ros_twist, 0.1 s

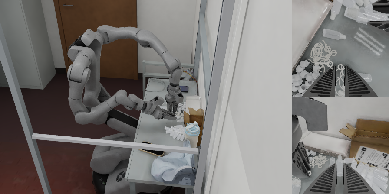R 545 -91 81, 79 30 -53, 35 -94 -1, 18. L 532 31 21, -1 1 -100, -83 -56 0, 23. Camera 518 -1548 1231, -9 82 -56, 99 11 0

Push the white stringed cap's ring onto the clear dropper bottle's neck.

right_twist: {linear: {x: 0.000, y: 0.000, z: 0.000}, angular: {x: 0.00, y: 0.00, z: 0.00}}
right_gripper: {position: 0.011}
left_twist: {linear: {x: -0.003, y: 0.001, z: -0.009}, angular: {x: 0.00, y: 0.00, z: 0.00}}
left_gripper: {position: 0.023}
